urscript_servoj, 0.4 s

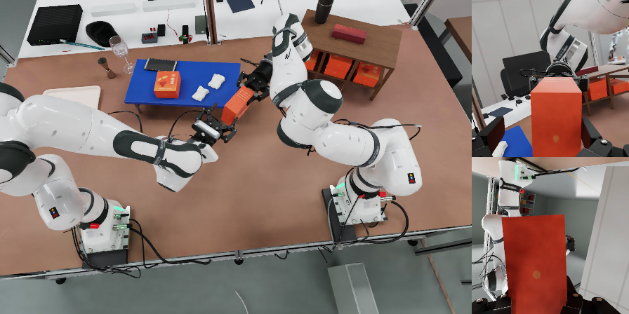R joints -93 -63 100 -115 117 25 35, 300 -83 338, -76 65 4, -64 -74 -18, 50. L joints -64 -2 -16 -148 132 117 -143, 260 -19 322, 78 -62 -3, -61 -76 -23, 88. Camera -320 -10 1136, 43 -3 -90, -10 -99 -2
servoj([-1.6315, -1.0942, 1.7530, -2.0090, 2.0476, 0.4432, 0.6144]) # right
rq_move(113) # right
servoj([-1.1211, -0.0356, -0.2745, -2.5759, 2.3086, 2.0443, -2.4916]) # left
rq_move(2) # left

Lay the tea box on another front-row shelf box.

rq_move(226) # right
servoj([-1.0977, 0.0524, -0.2580, -2.4841, 2.3887, 2.0854, -2.5295]) # left
rq_move(1) # left
